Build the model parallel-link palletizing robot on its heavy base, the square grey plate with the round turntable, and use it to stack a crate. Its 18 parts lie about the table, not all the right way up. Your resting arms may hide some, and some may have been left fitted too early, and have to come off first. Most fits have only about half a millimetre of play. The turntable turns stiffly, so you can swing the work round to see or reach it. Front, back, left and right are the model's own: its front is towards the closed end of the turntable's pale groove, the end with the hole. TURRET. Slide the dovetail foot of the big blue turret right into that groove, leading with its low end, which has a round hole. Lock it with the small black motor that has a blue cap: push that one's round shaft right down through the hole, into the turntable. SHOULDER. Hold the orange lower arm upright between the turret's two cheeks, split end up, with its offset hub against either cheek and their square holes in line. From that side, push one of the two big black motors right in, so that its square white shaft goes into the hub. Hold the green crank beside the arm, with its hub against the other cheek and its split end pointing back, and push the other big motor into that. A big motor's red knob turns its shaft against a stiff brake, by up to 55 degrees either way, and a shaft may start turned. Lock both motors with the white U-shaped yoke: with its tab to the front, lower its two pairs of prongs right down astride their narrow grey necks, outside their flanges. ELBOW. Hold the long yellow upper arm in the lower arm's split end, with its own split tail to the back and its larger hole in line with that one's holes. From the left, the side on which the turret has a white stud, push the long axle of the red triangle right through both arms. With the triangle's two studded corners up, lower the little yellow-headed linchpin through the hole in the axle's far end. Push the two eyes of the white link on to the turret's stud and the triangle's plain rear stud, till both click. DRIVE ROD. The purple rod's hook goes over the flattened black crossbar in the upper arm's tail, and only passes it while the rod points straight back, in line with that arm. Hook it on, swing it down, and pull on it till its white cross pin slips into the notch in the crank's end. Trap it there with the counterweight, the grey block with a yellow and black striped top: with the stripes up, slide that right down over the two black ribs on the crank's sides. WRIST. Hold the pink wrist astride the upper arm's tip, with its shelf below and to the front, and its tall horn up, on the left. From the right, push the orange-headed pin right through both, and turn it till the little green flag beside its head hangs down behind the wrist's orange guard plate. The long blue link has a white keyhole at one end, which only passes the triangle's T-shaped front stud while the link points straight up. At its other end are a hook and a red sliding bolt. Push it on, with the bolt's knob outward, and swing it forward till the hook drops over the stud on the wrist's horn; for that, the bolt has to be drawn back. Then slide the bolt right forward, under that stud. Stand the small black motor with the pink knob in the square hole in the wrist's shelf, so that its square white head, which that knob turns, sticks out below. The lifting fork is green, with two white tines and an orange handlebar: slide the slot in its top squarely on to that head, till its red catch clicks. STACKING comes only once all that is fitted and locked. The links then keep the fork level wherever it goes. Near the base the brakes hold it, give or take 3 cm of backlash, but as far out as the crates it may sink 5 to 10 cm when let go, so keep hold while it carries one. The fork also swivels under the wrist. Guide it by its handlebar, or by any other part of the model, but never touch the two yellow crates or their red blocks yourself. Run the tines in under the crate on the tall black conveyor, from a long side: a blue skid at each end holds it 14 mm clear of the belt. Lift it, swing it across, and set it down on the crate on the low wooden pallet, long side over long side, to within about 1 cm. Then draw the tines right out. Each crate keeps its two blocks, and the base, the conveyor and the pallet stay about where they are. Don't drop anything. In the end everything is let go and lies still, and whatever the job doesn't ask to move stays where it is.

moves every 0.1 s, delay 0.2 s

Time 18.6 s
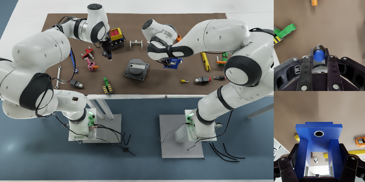C565 R551719402549587495513499599075e593606328 L450708407503600497513503599024e404607303

R462499497 L452489492502501503490
R462500498 L450488491502502503490
R462502498 L447488491502502504490
R461502498 L443488491502502504490
R467503499 L450489492502502505490
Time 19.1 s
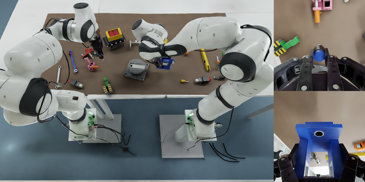C565 R538717400549587495513499599075e588607333 L437706406505600497512503599024e402608297

R471507500 L454490491501502505490
R476510501 L459491491501502505490
R478512502 L461491491501502505490
R482511502 L465492491501501505490
R485512503 L472492491501501505490
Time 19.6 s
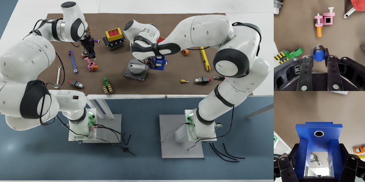C565 R528718399549587494513500599075e584609338 L424704406505600497512502599024e402609293

R488512504 L478493491501502505490
R491513505 L482493491501502506490
R492513505 L483494491501502506490
R492513506 L484494491501502505490
R491513507 L484494491501502505490
